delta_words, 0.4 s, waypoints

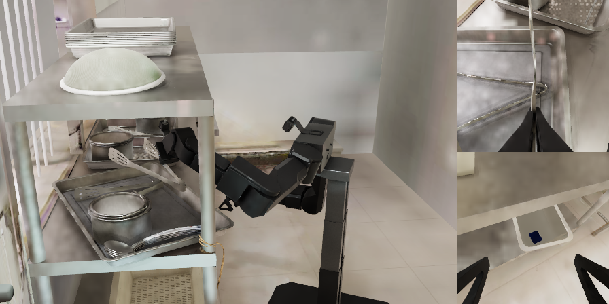R -20 1129 2347, -74 55 38, 35 -15 92, 100. L -220 621 1607, -44 70 56, 83 7 56, 3. Base. Camera 740, 0 34 94, 100 0 0

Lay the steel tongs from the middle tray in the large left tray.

R close 1 L left 1 down 27 near 29 tipnear 1 ccw 1 tipright 3 close 3 B500500501
